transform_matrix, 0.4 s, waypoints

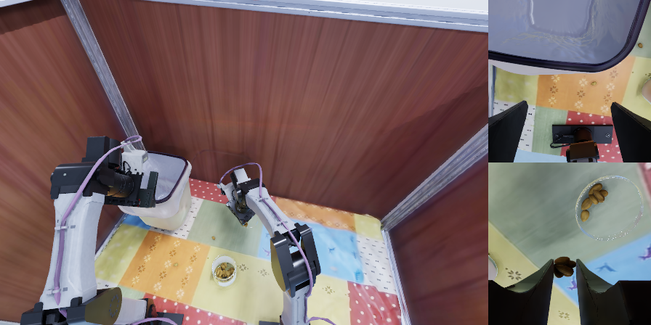R 347 -49 92, 16 20 -97, 72 -69 -2, 22. L 273 270 312, 49 -1 -87, -2 -100 0, 87. Camera -45 -56 871, 67 2 -74, 7 -100 3
right matrix: 0.671 0.725 0.155 0.347 0.698 -0.689 0.196 -0.049 0.249 -0.023 -0.968 0.092; gripper: 0.022
left matrix: 0.872 -0.017 0.489 0.273 -0.012 -1.000 -0.012 0.270 0.489 0.004 -0.872 0.312; gripper: 0.087

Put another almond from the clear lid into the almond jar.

right matrix: 0.647 0.725 0.235 0.193 0.678 -0.688 0.258 0.005 0.349 -0.007 -0.937 0.155; gripper: 0.000
left matrix: 0.872 -0.017 0.490 0.273 -0.012 -1.000 -0.012 0.270 0.490 0.004 -0.872 0.313
